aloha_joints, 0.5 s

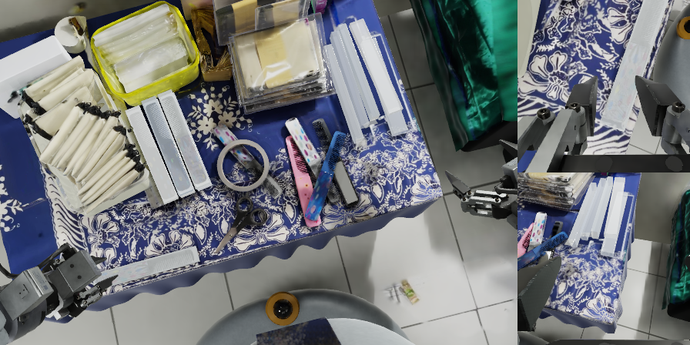R joints -121 70 71 135 26 -30 -33, 290 -333 190, 76 23 -61, 27 -96 -2, 98. L joints 45 2 34 -117 -36 7 23, 269 271 59, 20 -49 -85, -93 -38 -1, 35. Camera 157 37 1153, 19 -5 -98, -24 -97 0
[0.778, 0.044, 0.601, -2.048, -0.629, 0.126, 0.402, 0.35, -2.105, 1.230, 1.241, 2.358, 0.448, -0.517, -0.577, 1.00]

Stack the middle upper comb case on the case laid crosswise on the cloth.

[0.794, -0.078, 0.624, -2.230, -0.940, 0.397, -0.095, 0.36, -2.105, 1.230, 1.241, 2.358, 0.448, -0.517, -0.577, 1.00]
